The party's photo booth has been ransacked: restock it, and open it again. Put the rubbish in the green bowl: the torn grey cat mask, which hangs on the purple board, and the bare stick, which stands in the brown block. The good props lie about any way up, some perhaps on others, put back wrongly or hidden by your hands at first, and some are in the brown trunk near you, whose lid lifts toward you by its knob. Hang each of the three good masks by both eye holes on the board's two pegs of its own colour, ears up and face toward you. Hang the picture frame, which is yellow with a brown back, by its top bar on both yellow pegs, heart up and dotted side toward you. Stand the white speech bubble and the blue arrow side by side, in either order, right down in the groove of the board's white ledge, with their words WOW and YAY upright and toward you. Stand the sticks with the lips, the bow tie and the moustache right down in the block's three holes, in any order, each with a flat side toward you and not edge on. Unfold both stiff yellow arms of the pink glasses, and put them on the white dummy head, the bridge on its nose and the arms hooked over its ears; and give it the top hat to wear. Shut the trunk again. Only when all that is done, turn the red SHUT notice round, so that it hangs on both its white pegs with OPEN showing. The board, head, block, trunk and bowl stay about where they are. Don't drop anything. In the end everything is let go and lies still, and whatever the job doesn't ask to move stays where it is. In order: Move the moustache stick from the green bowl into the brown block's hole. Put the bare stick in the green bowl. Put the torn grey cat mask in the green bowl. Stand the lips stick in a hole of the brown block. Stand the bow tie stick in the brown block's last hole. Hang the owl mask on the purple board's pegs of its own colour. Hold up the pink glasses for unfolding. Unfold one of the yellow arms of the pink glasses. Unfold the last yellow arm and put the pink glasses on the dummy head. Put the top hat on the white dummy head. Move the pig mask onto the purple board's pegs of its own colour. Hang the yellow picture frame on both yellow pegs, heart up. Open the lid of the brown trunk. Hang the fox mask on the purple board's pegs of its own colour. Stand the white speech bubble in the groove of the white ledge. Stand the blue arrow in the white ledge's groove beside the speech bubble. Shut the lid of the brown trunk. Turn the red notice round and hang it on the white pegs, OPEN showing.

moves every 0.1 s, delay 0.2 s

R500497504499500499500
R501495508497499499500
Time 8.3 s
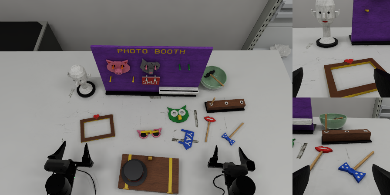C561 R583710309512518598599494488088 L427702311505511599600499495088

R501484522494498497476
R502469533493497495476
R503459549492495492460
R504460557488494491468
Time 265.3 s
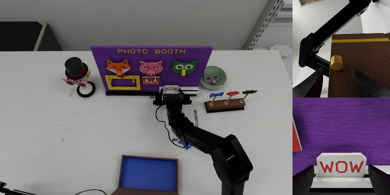C561 R528707378501522598600500499076 L493688253598493519502597525038

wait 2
R500499496
R500498492
R500497481499500500500
R500496473497500500500
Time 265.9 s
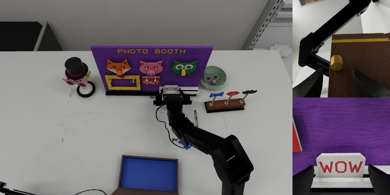C561 R528707377501522598600500499076 L493688253598493519502597525038

R504500463490500501500
R509505456482499502500
R516514449472500503492
R518520445464500504492
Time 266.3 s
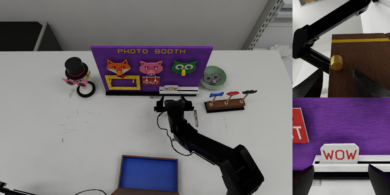C561 R530704366501528596600501499076 L493688253598493519502597525038

R520525442459502504489
R521523443459505505493
R522520443459509504490
R522518442459512504493
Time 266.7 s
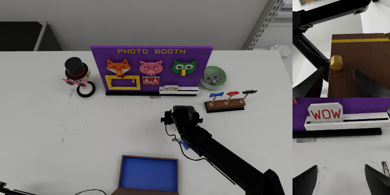C561 R536709347499565576600505496065 L493688253598493519502597525038

R520515447463513503500
R519514451466513501500
R513509464476510500500
R510505475483508500500
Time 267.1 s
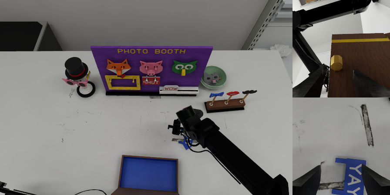C561 R543715328503592538598505480056 L493688253598493519502597525038

R505502487491505500500
R502500494496502500500
R501499498
R501498499
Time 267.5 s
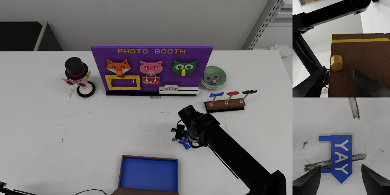C561 R546717320505598520596500471056 L493688253598493519502597525038

R501498499
R501498499
hold
hold
hold
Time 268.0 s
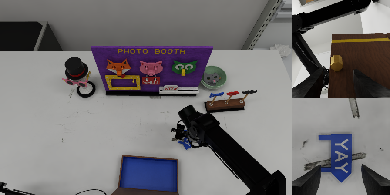C561 R546716319505598519596500471056 L493688253598493519502597525038

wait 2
R500503501
R500506502500501499500
R500512504
R501516504501501498500
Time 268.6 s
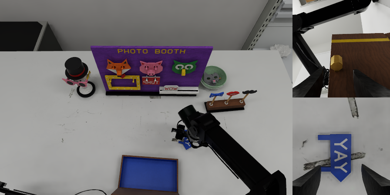C561 R546716319506598519596500471056 L493688253598493519502597525038

R502517504
R502515504
R502513503
R503510502
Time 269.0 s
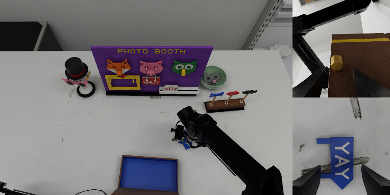C561 R546721321506598519596500470056 L493688253598493519502597525038

R503509502
R503510502
R503510501
R503509501
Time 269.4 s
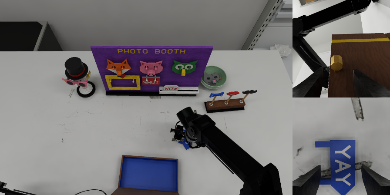C561 R546724322506598520595500470056 L493688253598493519502597525038

R502507501
R502506500
R502504499
R502503499500500498460
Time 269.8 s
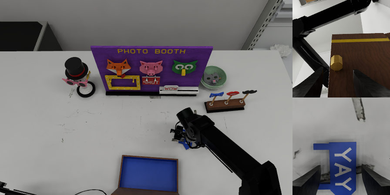C561 R546726322506598520595500470056 L493688253598493519502597525038

R502503499500500498460
R502503499500500498460
R502503499500500498464
R502503499500500498464
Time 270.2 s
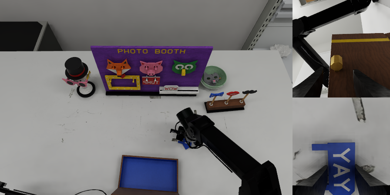C561 R546726322506598520595500470037 L493688253598493519502597525038

R502503499499500498464
R502503499
R502502499
R502502499
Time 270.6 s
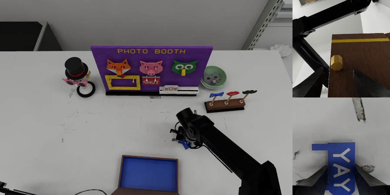C561 R546726322507598521595500470037 L493688253598493519502597525038

R502502499
R502502500
R502502500
R501502500
R502502500
R502502500
R502502499
R502502499
R502502500
R502502499
R502499499
R502495499
R501486500
R501478500500499500490
R499472506504494502490
R498469511508488503490
R499471518513480502490
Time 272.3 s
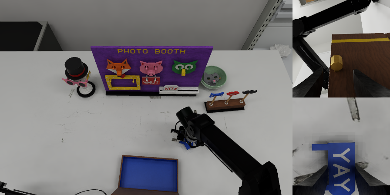C561 R548723322510598519596496471037 L493688253598493519502597525038

R498473523517473501490
R498476528521468499490
R498478529523466497490
R497477531525466494490
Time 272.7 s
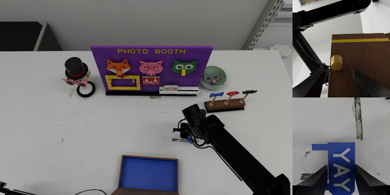C561 R548715327503594535600499495037 L493688253598493519502597525038

R495475531527467493490
R495474531528468490490
R495472531529470488490
R495471531530472485490
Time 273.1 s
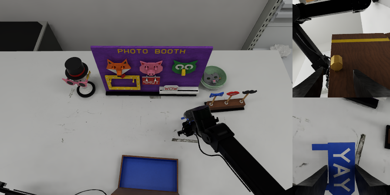C561 R550710336493581558594485532037 L493688253598493519502597525038

R495470531531474483490
R495469530532476481490
R496468529532478480490
R496466528532481477490
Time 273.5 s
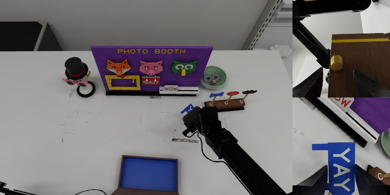C561 R550706345488564576577458548037 L493688253598493519502597525038

R496467527533483476490
R496467526533486474490
R497467525533488473490
R496467524531491474490
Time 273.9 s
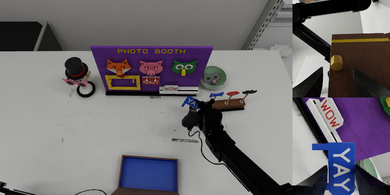C561 R551699356484536592544419540038 L493688253598493519502597525038

R497470523530493474490
R497477521525495479490
R497483519520496484490
R496488514513497491490
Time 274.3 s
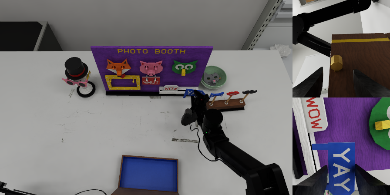C561 R551694364484514598515402516038 L493688253598493519502597525038

R496488511509497497490
R496487506507497500490
R497486503505497501490
R496485501505496501490
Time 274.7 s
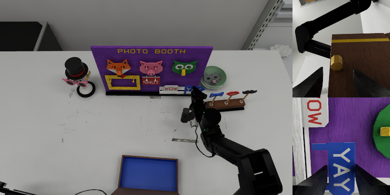C561 R552695370484503599500400503038 L493688253598493519502597525038

R496486501504496501490
R496486501504497501490
R496486501504497501490
R497489500504498501490
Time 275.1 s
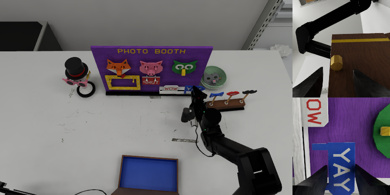C561 R552695370483502599500400502038 L493688253598493519502597525038

R498493500
R499497500
hold
hold
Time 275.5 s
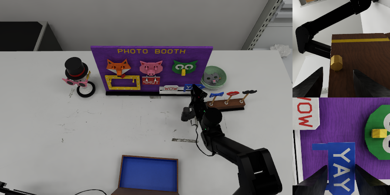C561 R551692370481499598500400499038 L493688253598493519502597525038

R500502502
R500504504
R500510508499500499490
R500514511498501499490
R500517512
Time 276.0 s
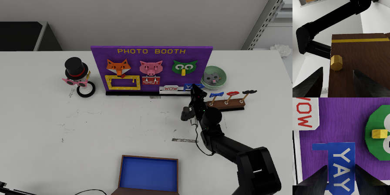C561 R551692372481498598500400498038 L493688253598493519502597525038

R500516511
R500511507
R500509504
R501509503
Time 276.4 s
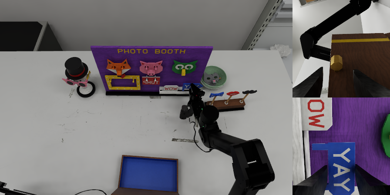C561 R550698375482500598500400500038 L493688253598493519502597525038

R501510502
R501509502
R500509501
R500507501
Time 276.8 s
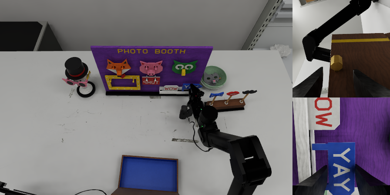C561 R551700377482500598500400500038 L493688253598493519502597525038

R500507501
R500508501
R500509501
R500509501
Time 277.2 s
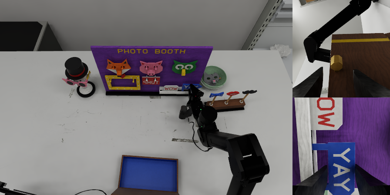C561 R551701377482499598500400499038 L493688253598493519502597525038

R500508500497500499490
R500508500497500499490
R500507500
R501506500
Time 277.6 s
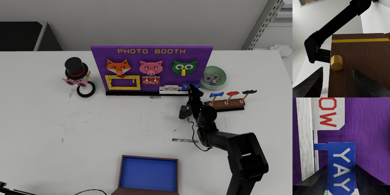C561 R551702377482498598500400498038 L493688253598493519502597525038

R500505500
R500505499
R500504499
R500504499
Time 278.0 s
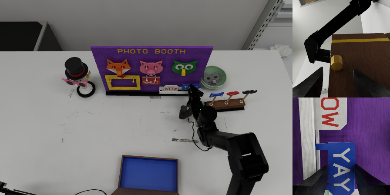C561 R551702378482499598499400499038 L493688253598493519502597525038

R500503499
R500503500
R500503500
R500503499
R500502499
R500502500
R500502500
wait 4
R500501500500500500514
R500501500500500500509
R500501500500500500507
R500496500
R500496500
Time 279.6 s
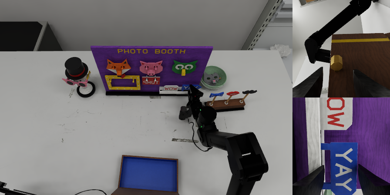C561 R551704377482501598499400501046 L493688253598493519502597525038

R500496500
R500496500
R500496500
R500497500
R500497500
R500497500
R500497500
R500497500
R500498500
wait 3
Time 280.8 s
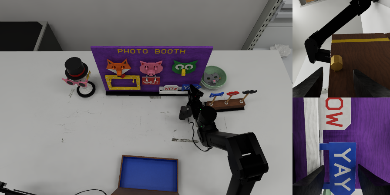C561 R551704377482501598499400501046 L493688253598493519502597525038

hold
R501499496 L503499501
R501498491 L506499502
R502495486 L509497503499499499500
R502492485 L510495502
R502492486 L509494501498500497500
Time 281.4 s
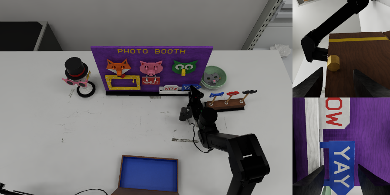C561 R551703375482501598499400501046 L494689254598494521500597525038

R501494489 L508494501498500497500
R501497492 L507495501
R500498494 L507495501
R500498495 L508496501
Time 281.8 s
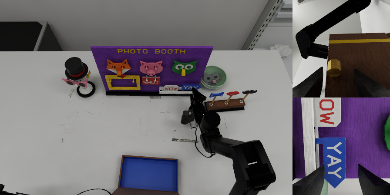C561 R552700370481500598499400499046 L497688255597494521501597524038

R500498495 L508496501
R501499497 L507497501
R500501498 L505497501
R500502499 L503498500499501499463
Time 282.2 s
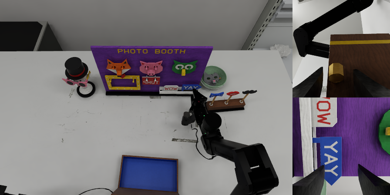C561 R552699368481500598499400499046 L500688255597493522501597524038

R500502500 L501498500499500499463
L501499500500500499476
L500499500500500500485
L500499500500500500485
